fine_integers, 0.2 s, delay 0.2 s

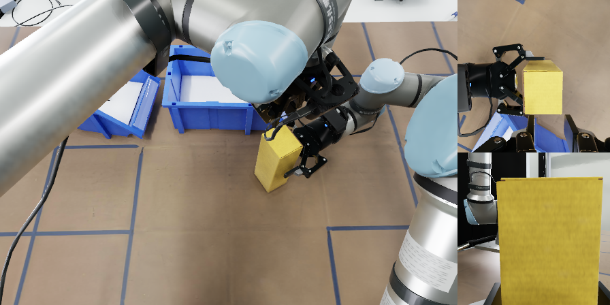R 448 -106 117, -50 86 1, 86 50 0, 88. L 460 -102 288, 1 -1 -100, -49 87 -1, 34. Camera 152 2 771, 44 -1 -90, -2 -100 0
44823,-10620,11713,-8049,-14017,-8151,8760,46010,-10203,28815,-7992,30341,-177,3381

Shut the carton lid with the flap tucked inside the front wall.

46207,-13114,11756,-8055,-14017,-8158,8760,46031,-8611,30749,-7980,30342,-186,3361
